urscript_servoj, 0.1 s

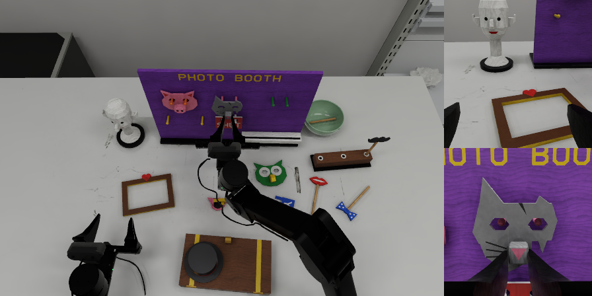R joints 44 124 78 59 42 -10, 493 -5 205, 98 -2 20, -3 -100 0, 17. L joints -1 1 0 -3 1 0, 241 299 99, 99 -4 -11, -4 -100 2, 88. Camera 5 0 908, 49 1 -87, 1 -100 -1
servoj([0.7700, 2.1633, 1.3660, 1.0332, 0.7244, -0.1794]) # right
rq_move(204) # right
servoj([-0.0103, 0.0206, -0.0009, -0.0524, 0.0203, -0.0020]) # left
rq_move(0) # left

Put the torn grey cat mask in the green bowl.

servoj([0.8361, 2.0565, 1.2222, 1.0769, 0.7974, -0.2058]) # right
rq_move(255) # right
